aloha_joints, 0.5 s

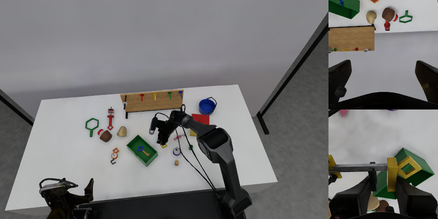R joints 21 128 -84 35 48 -72, 360 -21 98, -2 43 -90, -96 24 13, 37. L joints -4 -2 -27 -1 63 4, 110 295 303, 86 -8 -50, 9 100 1, 99. Camera -89 -33 1042, 56 -3 -83, -8 -100 -2
[-0.068, -0.039, -0.466, -0.026, 1.102, 0.064, 1.00, 0.362, 2.229, -1.464, 0.603, 0.831, -1.259, 0.37]

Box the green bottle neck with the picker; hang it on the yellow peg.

[-0.068, -0.039, -0.466, -0.026, 1.102, 0.064, 1.00, 0.152, 2.052, -1.145, 1.050, 0.828, -1.129, 0.33]
